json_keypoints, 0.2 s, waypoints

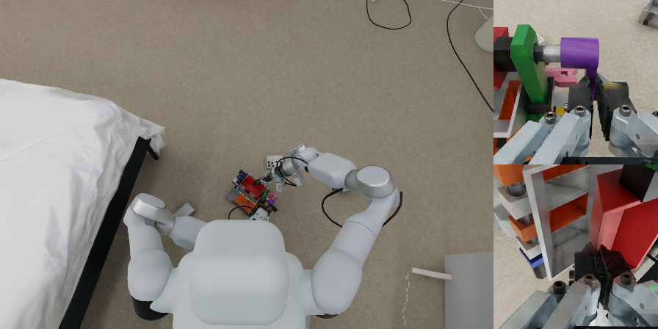R 423 -43 185, -17 72 -68, -59 47 65, 3. L 323 -120 181, 68 -56 -47, -64 -77 1, 8. Camera 43 -14 1495, 34 0 -94, 1 -100 0
{"right": {"points": [443.7, -128.9, 266.4, 430.0, -48.4, 177.7, 416.3, -37.5, 192.7]}, "left": {"points": [241.8, -51.9, 237.4, 314.4, -130.3, 181.1, 332.1, -108.8, 180.9]}}

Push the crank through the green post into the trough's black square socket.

{"right": {"points": [443.6, -128.8, 266.3, 428.9, -47.6, 178.7, 417.0, -38.1, 191.7]}, "left": {"points": [244.2, -47.8, 237.7, 319.6, -122.7, 181.1, 332.3, -107.3, 181.1]}}
